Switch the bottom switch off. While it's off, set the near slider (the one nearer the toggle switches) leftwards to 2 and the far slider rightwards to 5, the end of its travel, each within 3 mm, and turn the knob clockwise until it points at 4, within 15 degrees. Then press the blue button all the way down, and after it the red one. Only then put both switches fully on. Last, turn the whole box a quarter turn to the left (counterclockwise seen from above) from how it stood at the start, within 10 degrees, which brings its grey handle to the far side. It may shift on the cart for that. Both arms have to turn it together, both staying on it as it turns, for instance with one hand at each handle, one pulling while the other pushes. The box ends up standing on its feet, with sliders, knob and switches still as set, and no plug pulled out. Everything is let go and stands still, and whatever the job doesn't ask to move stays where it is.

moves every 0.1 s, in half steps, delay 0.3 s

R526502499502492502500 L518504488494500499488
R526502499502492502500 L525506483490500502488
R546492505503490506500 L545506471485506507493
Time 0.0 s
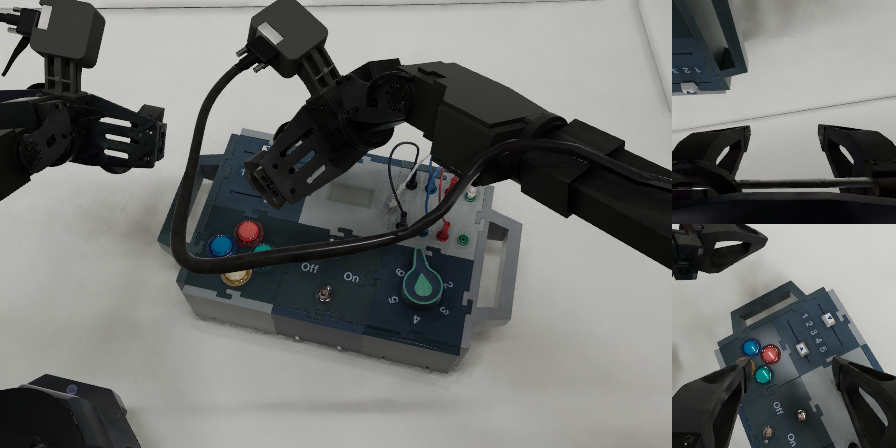C563 R488636338448581528562513578068 L445640355510571570402495520065

R558482503505486507500 L556504463482508510500
R549480503505490507500 L546496475487508509500
R554480504506490509500 L548494476487506509489
R557484499506484509500 L555498471485502505489
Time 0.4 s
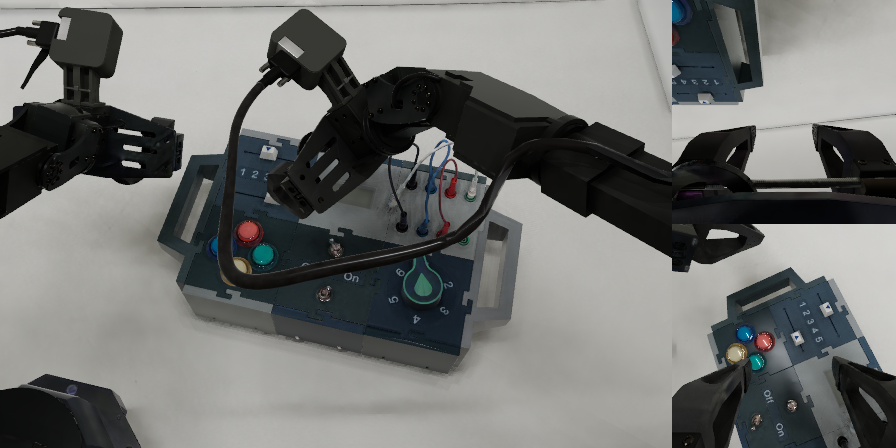C563 R495638338446581524555512583068 L451643350510578562402497519056

R569484499506480509500 L570500462481504506493
R553486502503488507500 L550500474485504505500
R551486498503488507500 L550500474484502503488
R556486495505484507500 L557502468480500502489
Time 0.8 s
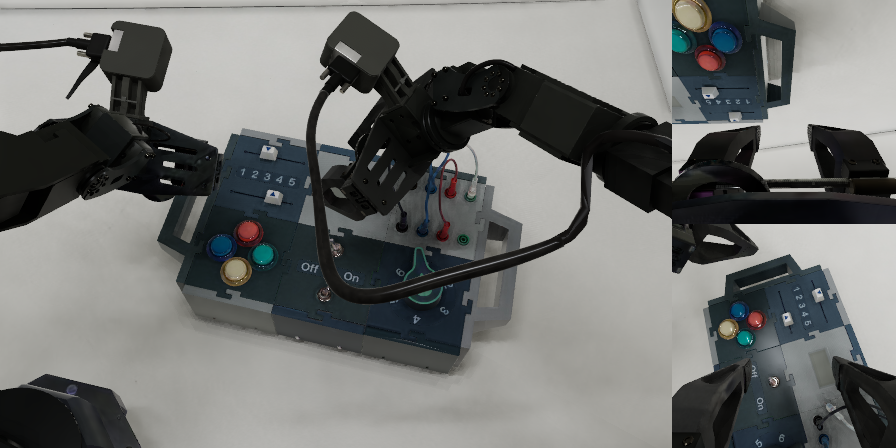C563 R507638338440578520545511589068 L462645342508586551402496522045

R569486497505482507500 L572504460478502502494
R553488500503488507500 L554500473484502503500
R553488500503488507500 L552502472484502503488
R554488496505482507500 L561502468480500502488
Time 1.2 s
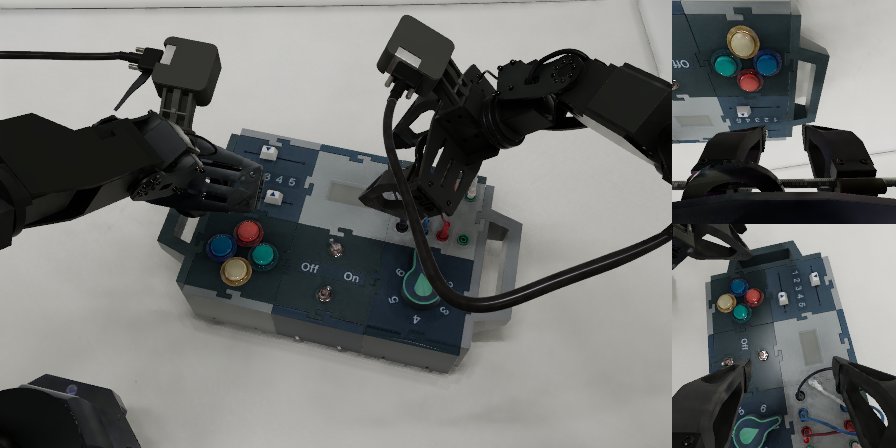C563 R516638338437576516535510593068 L470647336506591541403496522034

R569488497505480507500 L572504460476502503493
R553490500505488505500 L555500471484502501500
R551492498503486507500 L553500471484500501488
R554492496505482507500 L563502465482500500489
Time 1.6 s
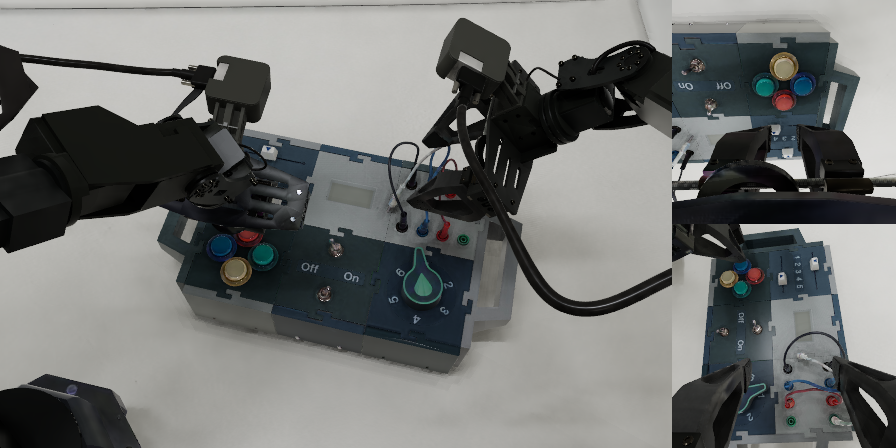C563 R526638338433574511525508597068 L480649329503596528403497523023

R569494497503480507500 L571504458478502500494
R553498502503488506500 L555500469484502501500
R551498502503486506500 L555500469484500501488
R555496501505480505500 L563500465480500502488
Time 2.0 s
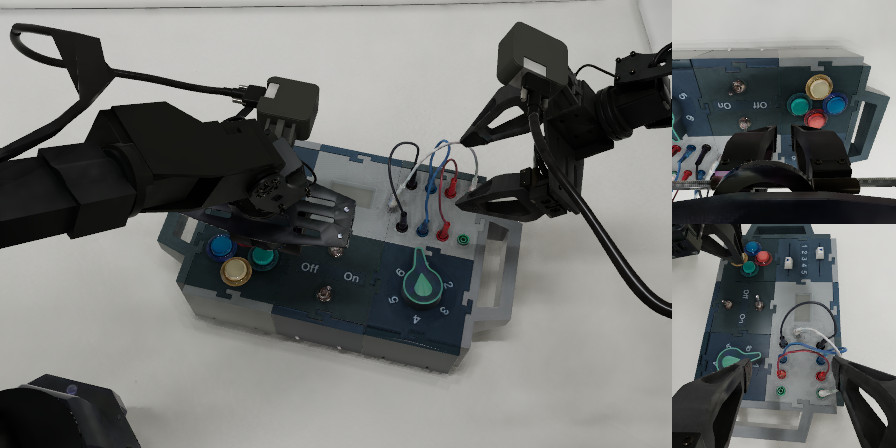C563 R536637337430571506514505599068 L489651323502599516403498524012

R566496503505480505500 L568502460478500500500
R556494505503486506500 L555500469484502499500
R545496503503488506500 L534494485491500498500
R537496503503488504500 L518490497
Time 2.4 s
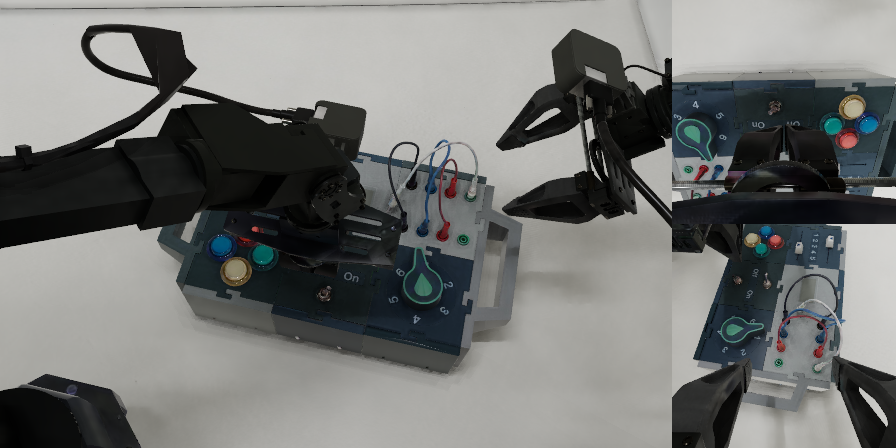C563 R548638337428569500502503600068 L499653315499600502403499524000

R535496501503488504500 L511490502
R531496504503490504500 L509490502
R525496503503492504500 L509490502
R521494504503494504500 L507490503
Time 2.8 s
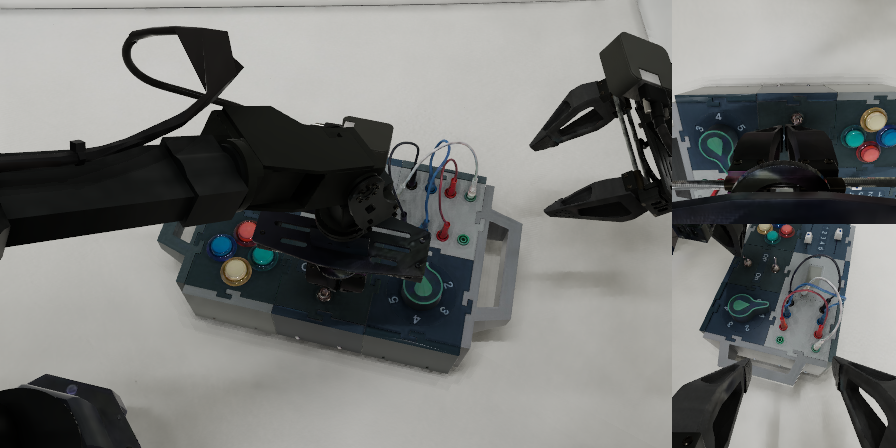C563 R554638336427568496496502600068 L502654313499600499403499524000

R517494503 L507490503
R517496503502496502500 L507490503
R517496505502494502500 L507490503
R515496505502494502500 L509488502
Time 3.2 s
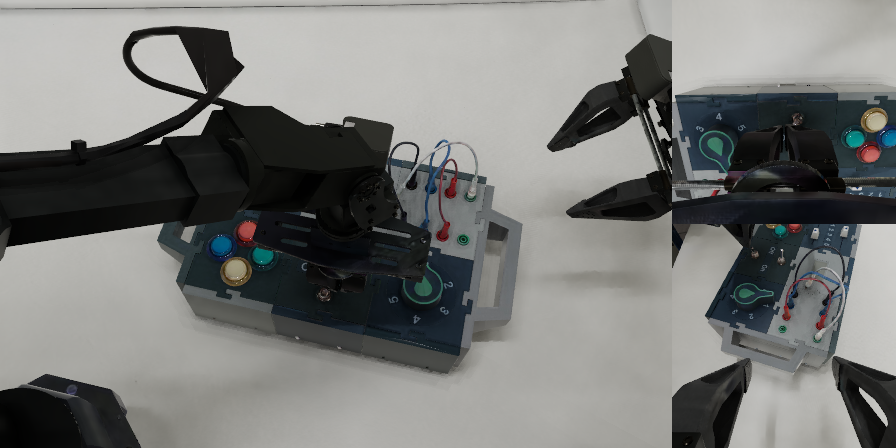C563 R558638336426567494492501600068 L502654313499600499403499524000

R509494504 L507490503
R505494505 L505490503
R501494504 L504492501
R501494504 L505492503
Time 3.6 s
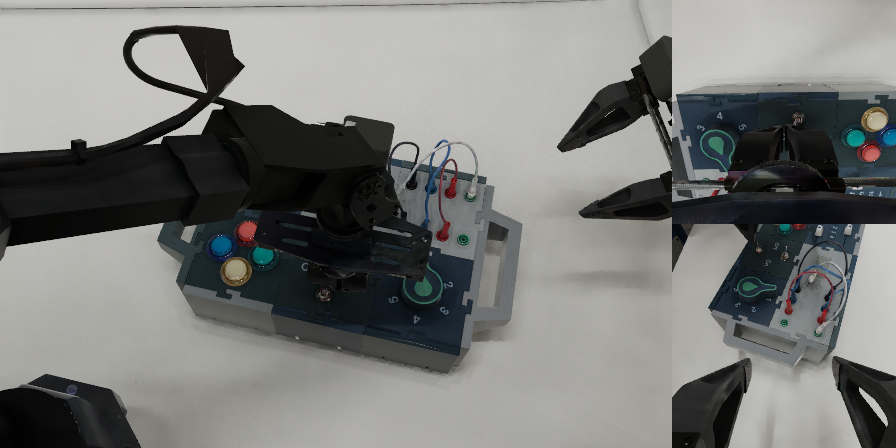C563 R560638336426567492489500599068 L502653313499600499403499524000

R503494504 L505492503
R501494504 L504492501
R501496504 L504492501
R500496502 L504492501
L504492501
L504494501
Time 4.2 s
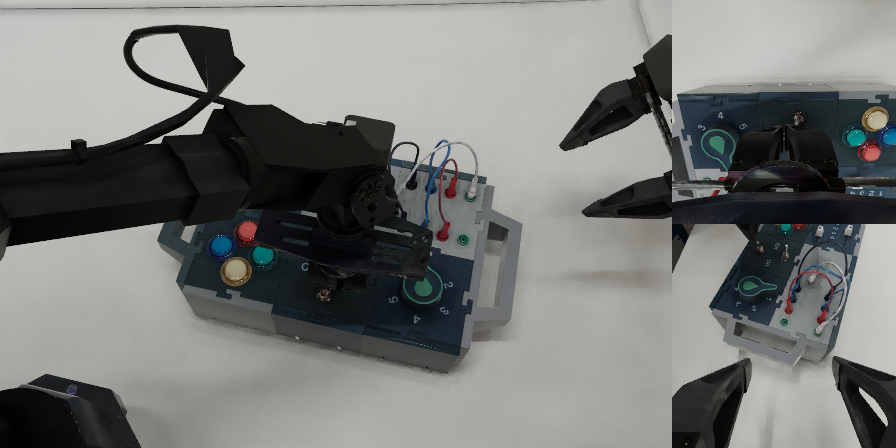C563 R560638337426567492489499599068 L502653314499600499403499524000

L504494501
L502492502
L502492502
L502494502
L502494502
L502492502
R486502491507488493500 L505520503
R474504481511476484500 L507546503
R462506471514468477500 L494554503
R452504464515464475500 L480552504
R454504462515464475500 L464534505
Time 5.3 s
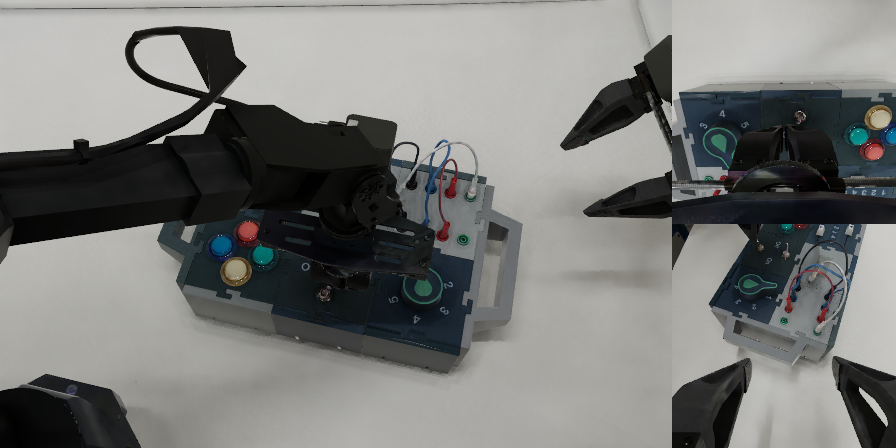C563 R560639336429570491484497599068 L504656314501600500403501524000

R458506461515464475500 L453516509
R458506461515464475500 L463508507
R458506463517464474500 L479500506
R458506463517464472500 L489472508
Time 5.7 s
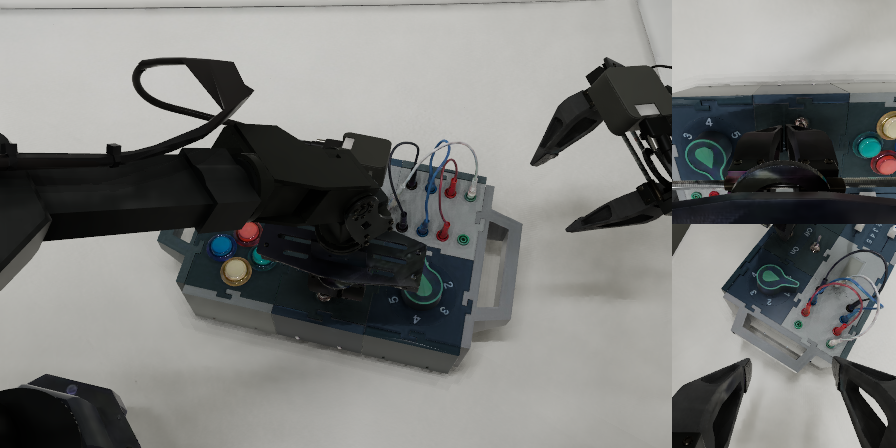C563 R552639330445582484460491591068 L500662315500600500403500524000

R460508463517464472500 L490446512
R464508464514468477500 L483454540
R469508467512472479500 L481472569
R475506474511478482500 L475488578
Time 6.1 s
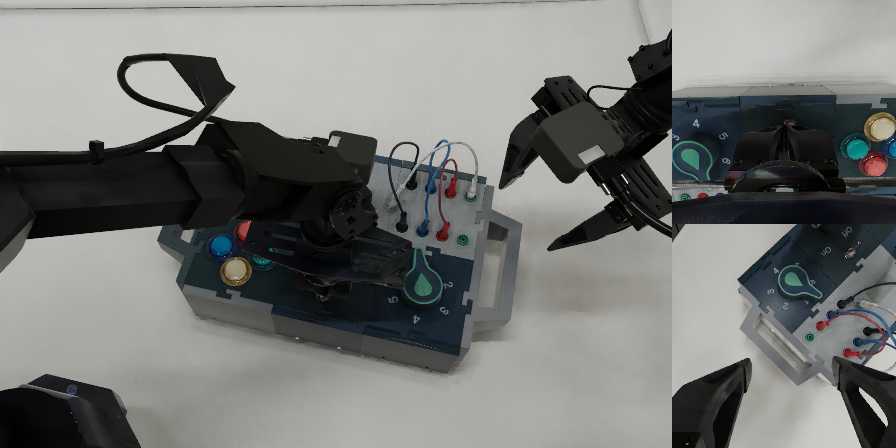C563 R545640325462591483441490580068 L498658316499600499403500525000

R475506474511476482500 L473498579
R474506472511476482500 L473502581
R474506472511478482500 L474502576
R470508473512474479500 L472514577
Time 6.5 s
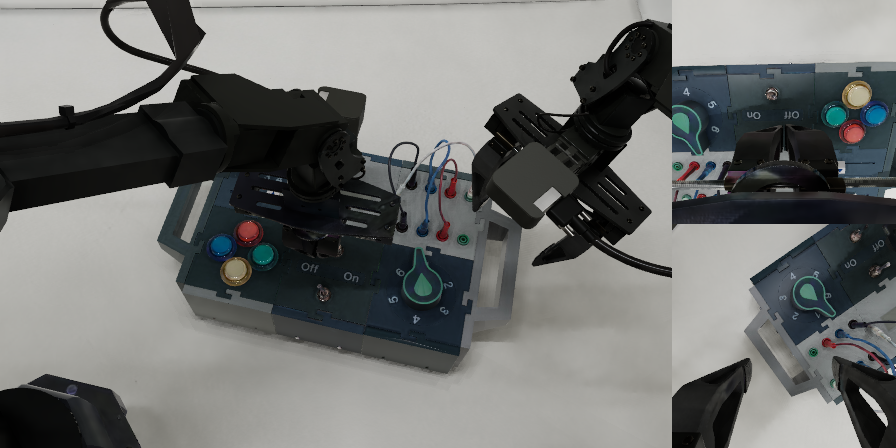C563 R541641322472595485430491571068 L495655326500600499403500525000

R468510474514470477500 L474524576
R475508478511478484500 L482520552
R478512480511476484500 L481526530
R477516484513472481500 L481534516
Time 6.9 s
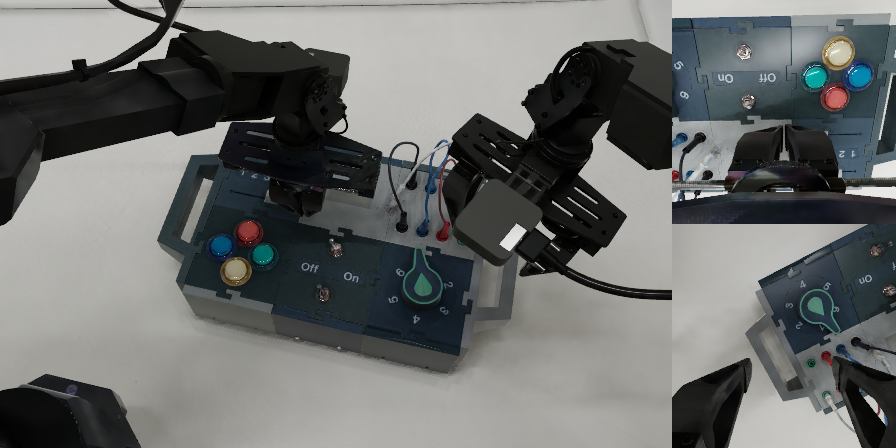C563 R535642318487598489418495557068 L490658340500600499403500524000

R466526484511462486500 L468526512
R462536485508456490500 L451514512
R468544494505458493500 L449506510
R475544495503464495500 L453502509
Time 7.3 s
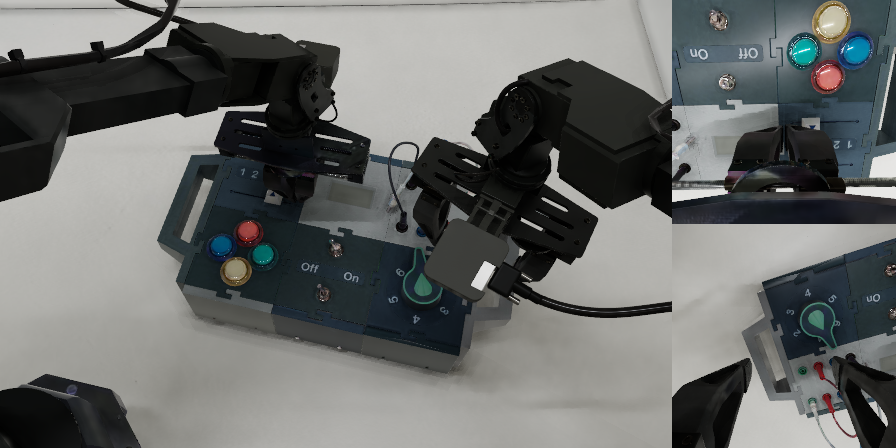C563 R531643317495600494411498545068 L489662344501600500403500525000

R479538498503470495500 L459498508
R487526496503480495500 L471494506
R489524494501484496500 L480494504
R489522494501484496500 L486496503
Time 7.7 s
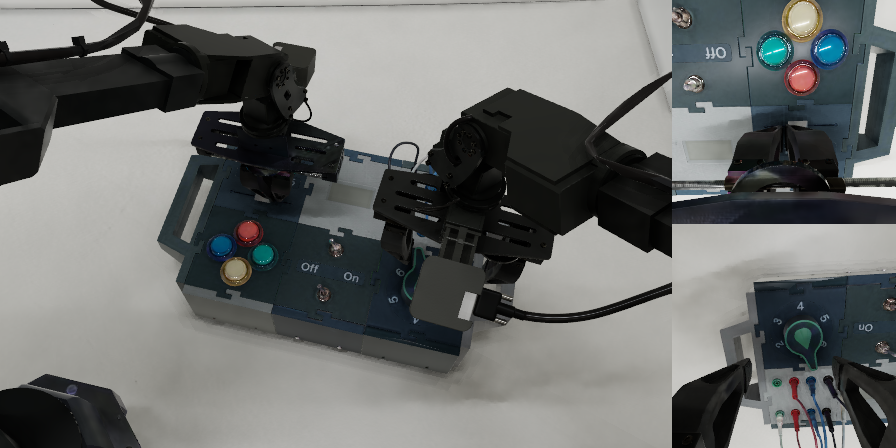C563 R526649317497600497403498524068 L482664345500600499403500525000

R489524494501482496500 L488494502
R487522496502482498500 L488494502
R487522496502484498500 L488494502
R489522498502484498500 L488494502
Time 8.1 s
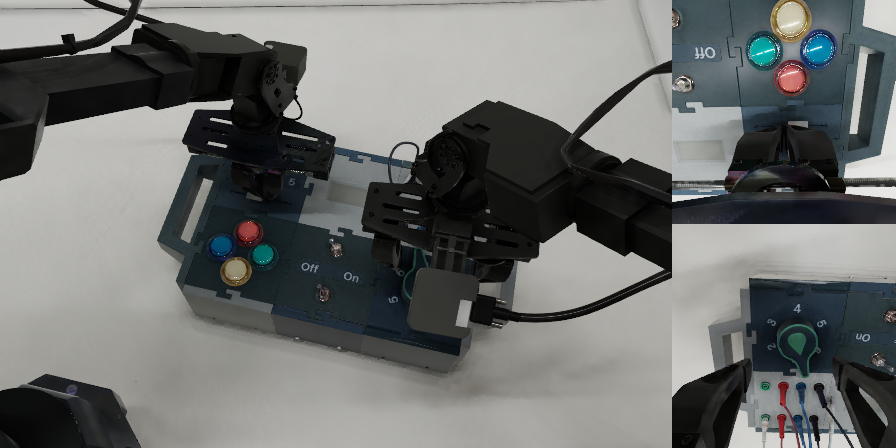C563 R525651317499600498401499516068 L481664345500600499403500525000

R491518496501486496500 L488494502
R495512493501490496500 L491496504
R497508494502494498500 L492496502
R495506495 L494496501
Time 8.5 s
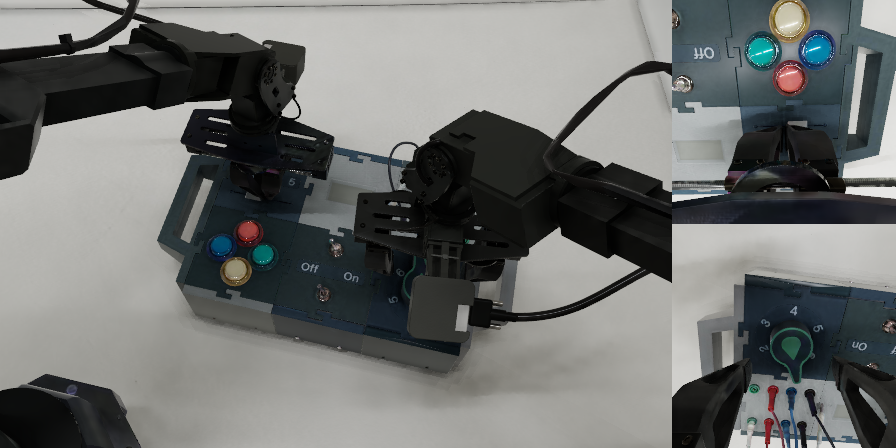C563 R523654318499600499400499509068 L480664345500600499403500524000

R497506494 L492496502
R499506494 L494496501
R499506494 L494496501
R498508492 L492496502
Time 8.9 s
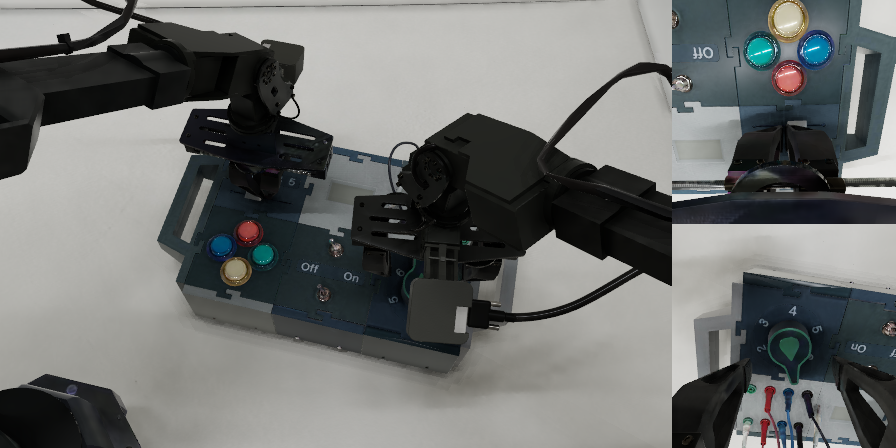C563 R523654318499600500400499508068 L480663345500600499403500524000

R499506494 L492496502
R498506492 L492498502
R499506494 L492496502
R498506492 L494496501
R499506494 L494498501
R498506492 L494496501
R499506494 L492496502
R499506494 L494496501
R498506492 L492496502
R498506492 L494496501
R498506492 L494498501
R498524490500490498500 L488496502
R500544490500484498500 L480496504
R501558485499482496493 L482496503
R505562483497482496493 L486498503
R501542485497486496481 L497470505
R502524487499492496484 L503442507
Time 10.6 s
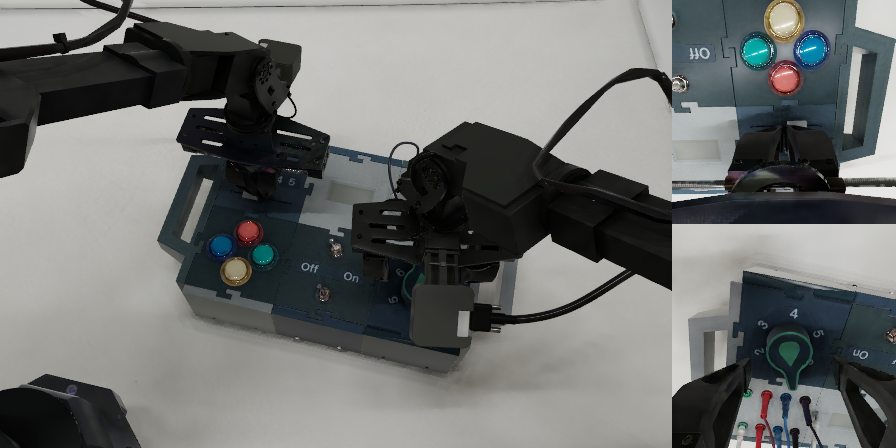C563 R522659318498600500400498502065 L479663346500600499403500524000

R502514487499494496476 L497448539
R502512489499496496483 L487468568
R500510488498496498490 L479488580
R500510488498496498490 L477518570
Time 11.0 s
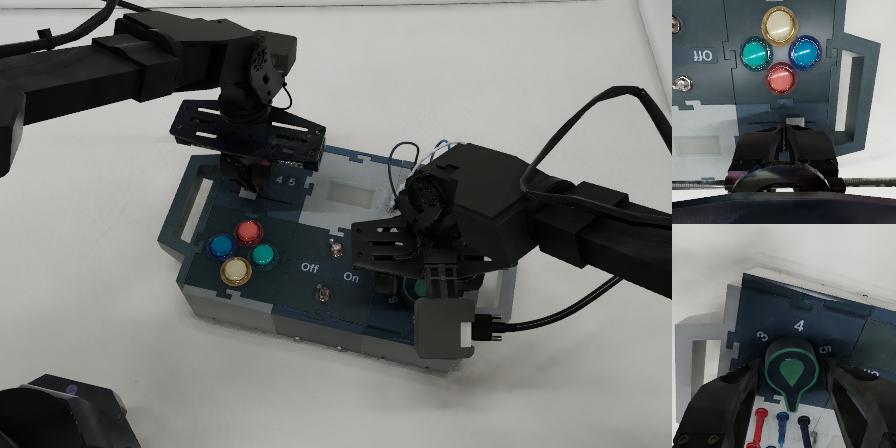C563 R523663317499600500400499497041 L479658347500600499403500525000

R500510488497496496490 L483540558
R500510488498530498490 L510542531
R500508488498562498490 L533530510
R498508488498592498490 L552514496
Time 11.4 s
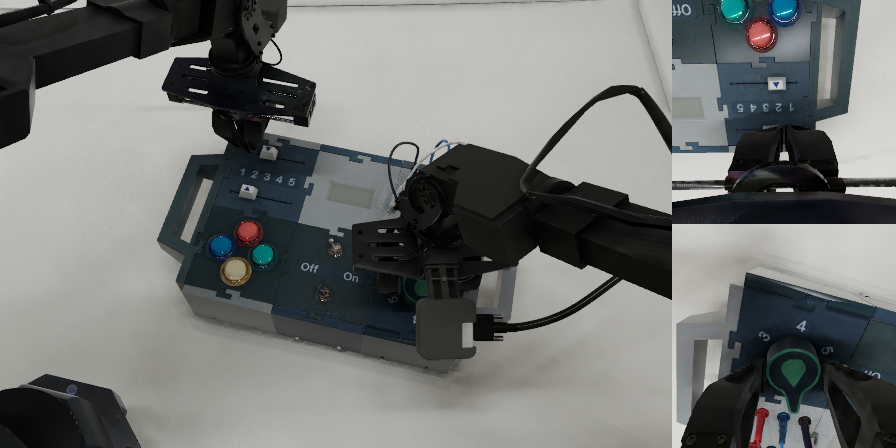C563 R523663317499600500400499497041 L475659359500600499403500524000

R497510486498610498490 L565504489
R496510489498618498490 L567500487
R496510489498618498490 L570500484
R494510489498618498490 L551500490
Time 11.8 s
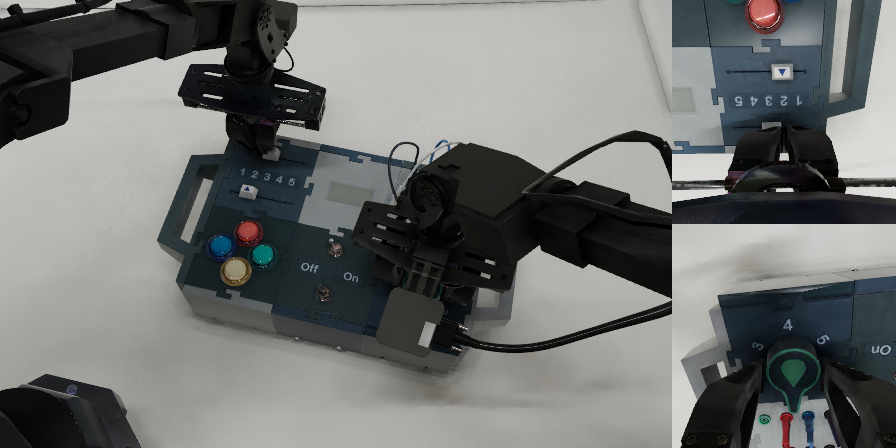C563 R524663318499600500413499550041 L481663359500600499403500523000

R492510489500618500490 L529500494
R490510492500618500490 L515470495
R489510494500618500490 L507442493
R491510496500572500490 L509446494
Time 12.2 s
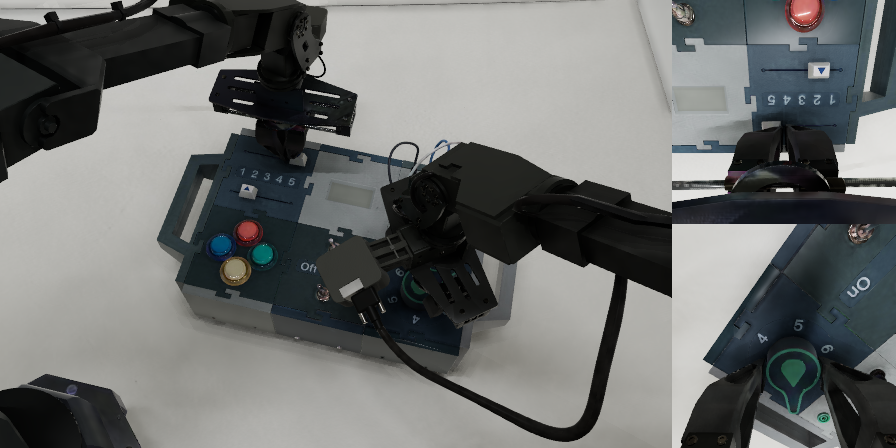C563 R525663317501600499486501599041 L486663358499600499403499523000

R491510498502558500490 L493456477
R491510498502566500490 L475466454
R492510500502576500490 L463470436
R492510500502576500490 L460474432
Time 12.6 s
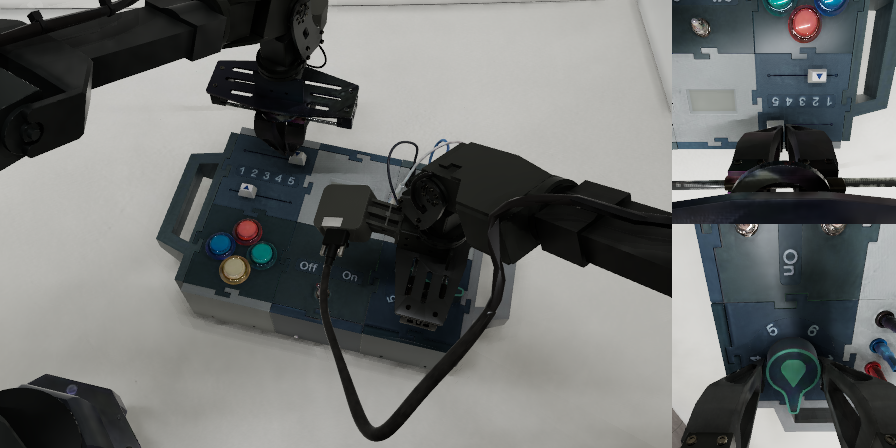C563 R525663316501600499534501594041 L486657356499600498403500523000

R494510499502578500490 L458480431
R494510501502572500490 L460484432
R496510501502548500490 L470490453
R496510501502538500490 L476492460
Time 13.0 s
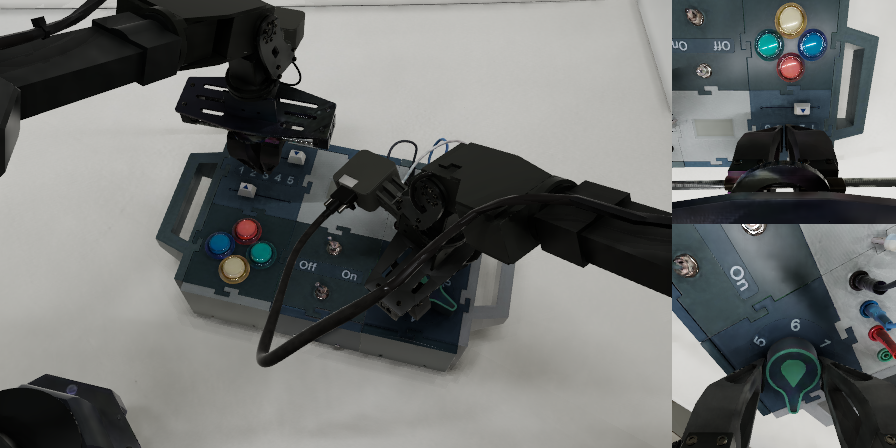C563 R524663316501600498576500565041 L479653345500600499403500523000

R496510501502538500490 L479492463
R498510502504536499490 L477494466
R496508503504530499490 L482496471
R498508502504524499490 L485498474
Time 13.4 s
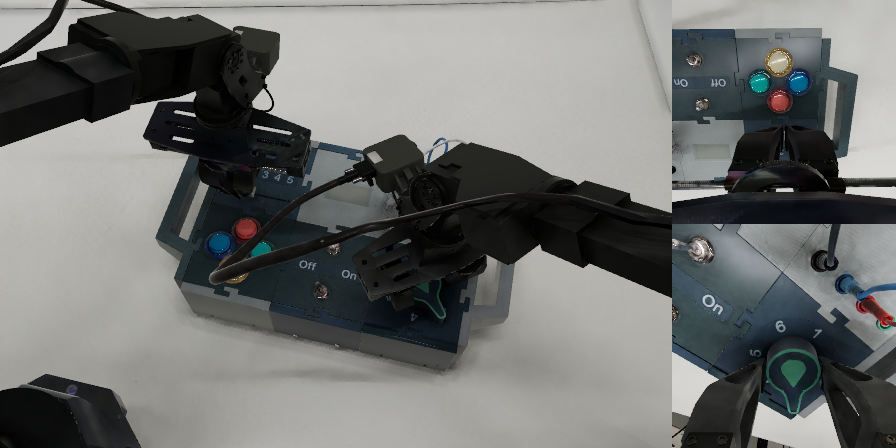C563 R524663315500600498593500538041 L474651337500600500403500524000

R500510502502518500490 L488500478
R498508502504514499490 L488500482
R500510500502514498490 L489498484
R498508502504516499490 L489500484
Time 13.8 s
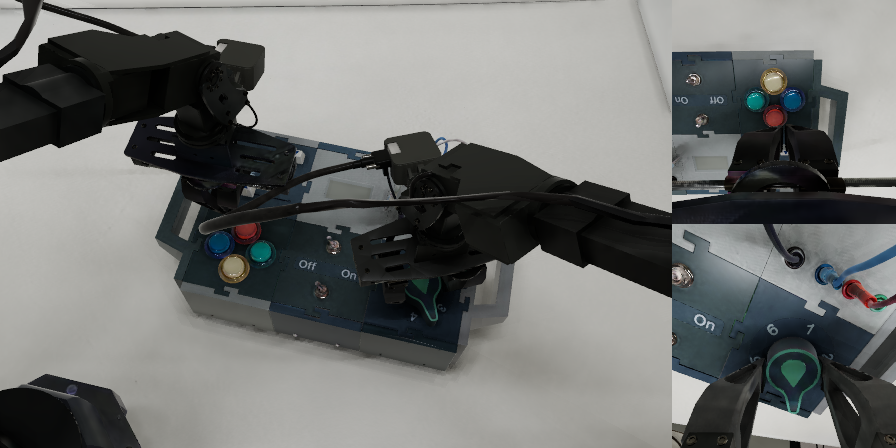C563 R524663315500600498598500521041 L472650333500600500403500524000

R500508502504516499490 L491500483
R500508502504546497490 L491502487
R500510502502574498490 L495502493
R500508502502554498490 L497502496
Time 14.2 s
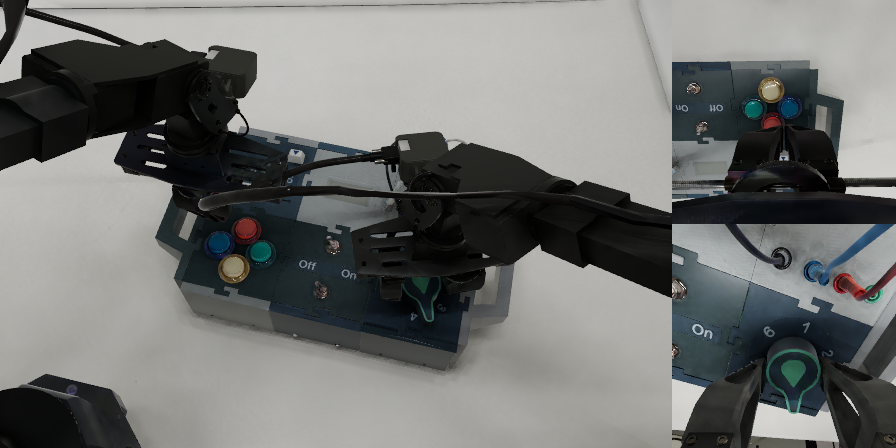C563 R524663315500600498600500509041 L470650330500600500403500524000

R502508502502520498490 L497504496
R502508502 L497504496
R504508501
R504508501
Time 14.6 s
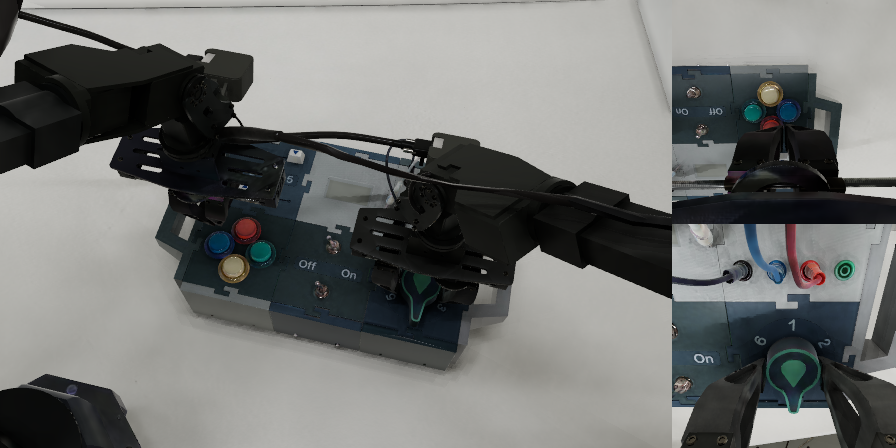C563 R523663315500600498597500477041 L470650330500600500403500524000

R502508502
R502508502
R502508502
R504508501
R504508501
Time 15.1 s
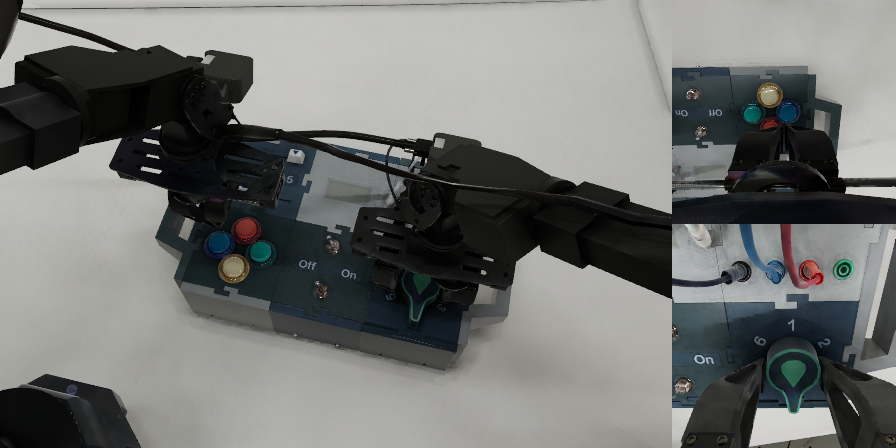C563 R523663315500600498597500476041 L469650329500600500403500524000

R504508501
R504508501
R504508501
R504508501
R504508501
R504508501504498497514 L499528504
R504508501504498497505 L496556509
R504506501502500498516 L495566505
R503506495500500498512 L496560501
R505478495500500498508 L500542498
R504448497 L500530498
